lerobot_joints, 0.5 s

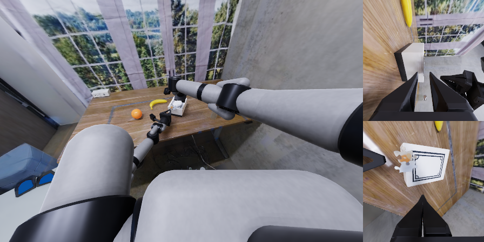R joints -62 -18 -55 -41 -22 58 -47, 669 50 158, 45 -11 -89, 86 -21 46, 0. L joints 0 31 -22 -99 114 -4 -10, 624 139 83, 96 -29 -1, 1 -1 100, 26. Torso joints 708. Base. Camera 63 63 570, 69 -1 -72, -1 -100 1
{"right_j1.pos": -61.5, "right_j2.pos": -17.7, "right_j3.pos": -55.1, "right_j4.pos": -40.6, "right_j5.pos": -22.5, "right_j6.pos": 57.8, "right_j7.pos": -46.9, "right_grip.pos": 0, "left_j1.pos": 0.3, "left_j2.pos": 30.5, "left_j3.pos": -21.8, "left_j4.pos": -98.5, "left_j5.pos": 114.1, "left_j6.pos": -4.2, "left_j7.pos": -10.4, "left_grip.pos": 29, "t1.pos": 707.8, "forward.pos": 0.0, "left.pos": 0.0, "turn_left.pos": 0.0}

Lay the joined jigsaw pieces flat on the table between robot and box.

{"right_j1.pos": -61.1, "right_j2.pos": -21.3, "right_j3.pos": -49.3, "right_j4.pos": -33.6, "right_j5.pos": -28.8, "right_j6.pos": 53.5, "right_j7.pos": -47.4, "right_grip.pos": 0, "left_j1.pos": -4.2, "left_j2.pos": 23.9, "left_j3.pos": -21.3, "left_j4.pos": -89.5, "left_j5.pos": 111.8, "left_j6.pos": -1.3, "left_j7.pos": -10.9, "left_grip.pos": 29, "t1.pos": 707.8, "forward.pos": -0.2, "left.pos": -0.1, "turn_left.pos": 0.0}
